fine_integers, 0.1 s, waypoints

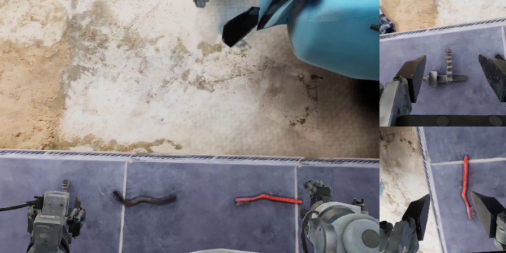R 242 -175 300, 34 8 -94, -94 1 -34, 50. L 184 317 331, 56 19 -81, 5 -98 -20, 59. Camera 106 49 1338, 24 3 -97, 11 -99 0
24210,-17506,29962,-20011,19963,-2651,4981,18397,31663,33145,-28061,194,-8634,5941

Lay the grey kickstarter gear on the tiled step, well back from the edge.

done
